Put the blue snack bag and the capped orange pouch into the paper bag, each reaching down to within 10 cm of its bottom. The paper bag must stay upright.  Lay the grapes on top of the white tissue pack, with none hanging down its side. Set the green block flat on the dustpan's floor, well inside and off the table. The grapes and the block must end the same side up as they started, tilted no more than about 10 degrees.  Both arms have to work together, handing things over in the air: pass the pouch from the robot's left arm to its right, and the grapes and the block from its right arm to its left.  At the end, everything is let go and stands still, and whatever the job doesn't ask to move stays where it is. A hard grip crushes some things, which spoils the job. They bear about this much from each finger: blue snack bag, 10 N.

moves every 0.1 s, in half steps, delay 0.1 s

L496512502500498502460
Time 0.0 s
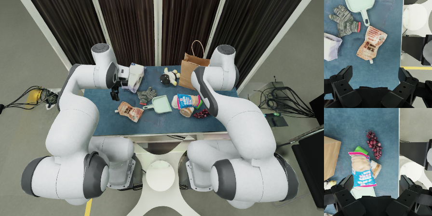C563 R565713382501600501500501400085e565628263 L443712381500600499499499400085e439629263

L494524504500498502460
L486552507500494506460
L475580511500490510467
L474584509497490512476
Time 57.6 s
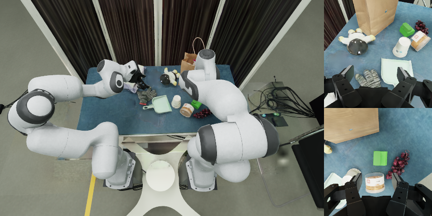C563 R560733403509599511582499443055e556621289 L479736419563574524536499407080e387641316

R509572514502506500500
R509578518
R507578524
R505580526502502498500
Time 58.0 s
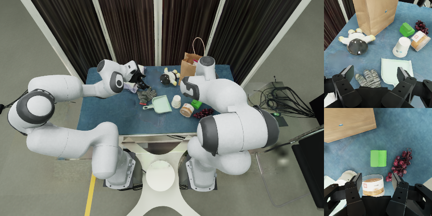C563 R562744402508599510581499441055e557621296 L479736419563574524536499407080e387641316

R503576526
R501568526
R499556528
R497548528
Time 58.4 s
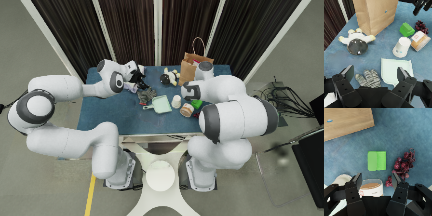C563 R563754403509599509580498440055e559621305 L479736419563574524536499407080e387641316

R495538526
R495532526
R495528526
R495528526
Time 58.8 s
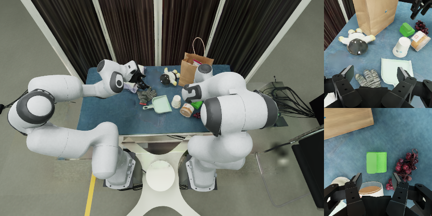C563 R563759403509599509580498440055e561621310 L479736419563574524536499407080e387641316

R495528526
R495526526
R493520526
R493514526
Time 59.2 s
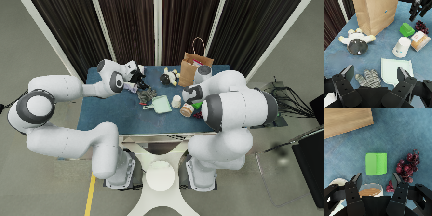C563 R564762403510599509580498440055e562621313 L479736419563574524536499407080e387641316

R493510526
R493506526
R493506526
R493506522
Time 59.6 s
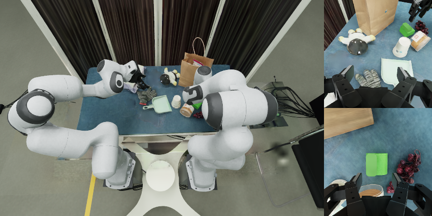C563 R564762404510599510580498440055e563622315 L479736419563574524536499407080e387641316

R495506516
R498504510
R500502504
hold
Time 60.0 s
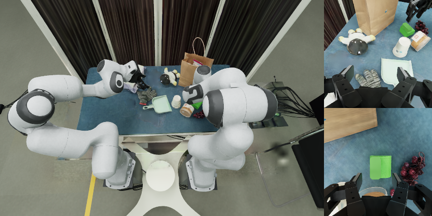C563 R563763406509599511580499440055e563622317 L479736419563574524536499407080e387641316

hold
R500496498
R500496498
R500496498
R500496498
R500496498
R500496498
R500496498
R500496498
R500498496
R500498496
R500500496
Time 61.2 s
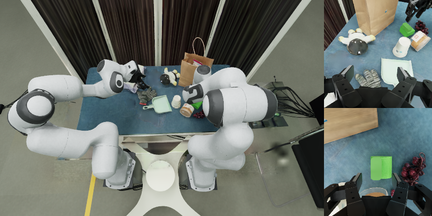C563 R563763407509599511580500440055e564622317 L479736419563574524536499407080e387641316

R500500496
R500502494
R500502494
R500508496
R500514498
R502536504
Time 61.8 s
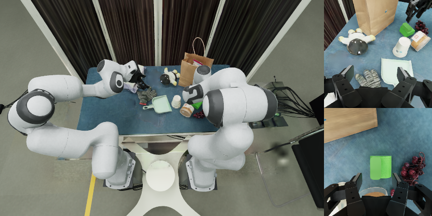C563 R563763406509599511580499440055e564622317 L479736419563574524536499407080e387641316

R502556508
R501572512
R503582514
R503574518500502506500
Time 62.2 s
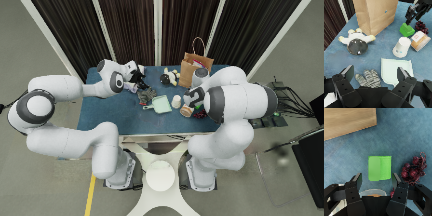C563 R563768406511599511580498441055e565623321 L479736419563574524536499407080e387641316

R503564522500502506500
R501548524
R497538524
R495528522
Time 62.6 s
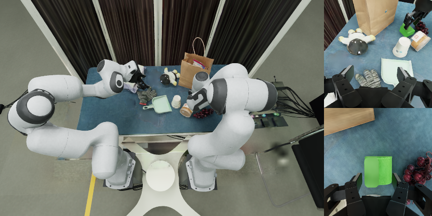C563 R564776406510599511580498440055e569626329 L479736419563574524536499407080e387641316

R495520520
R497516518
R497514518
R499512516502500502460
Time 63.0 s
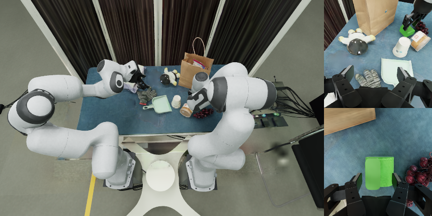C563 R564777406510599511580499440055e570627331 L479736419563574524536499407080e387641316

R497514516500500502460
R497514514500500502460
R498510510500500502460
R500506506500500502466
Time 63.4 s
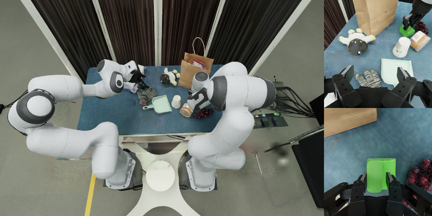C563 R564778408509599511580499440030e570628332 L479736419563574524536499407080e387641316

R502506500498500502475
R500506496498500502476
R500506496498500502476
R500506496
R500506496
R500506496
R500506496
R500492494
R498478492
R496450490498506502490
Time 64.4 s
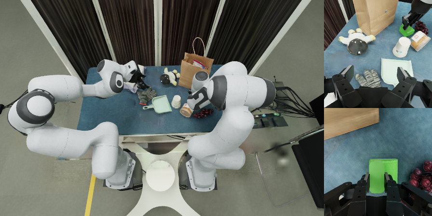C563 R563778409509599512580500439025e570628333 L479736419563574524536499407080e387641316

R497420486498512500490
R503398480498526496490
R509384474498536494490
R512380469498544494490
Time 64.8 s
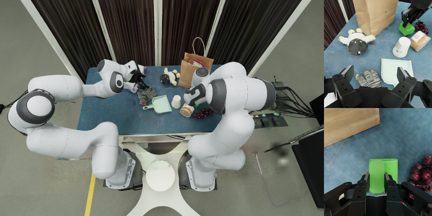C563 R561771410507599510574502432025e567626327 L479736419563574524536499407080e387641316

R510384464498550494490
R498396466498554496490
R485408469498556496490
R467426476498556498490
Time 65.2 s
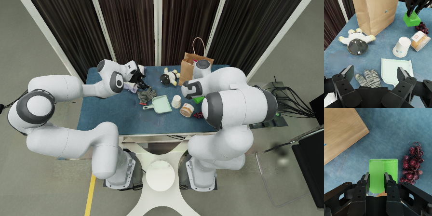C563 R562757409511599509555501416025e562622314 L479736419563574524536499407080e387641316

R455440484496556498490
R440458491496556500490
R432470497496556500490
R426478500496556500490
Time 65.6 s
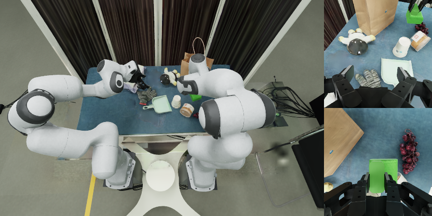C563 R556749410514599506529502404025e559621309 L479736419563574524536499407080e387641316

R422484504494556500490
R422486506494556502490
R423488510494556502490
R425490512494556500490
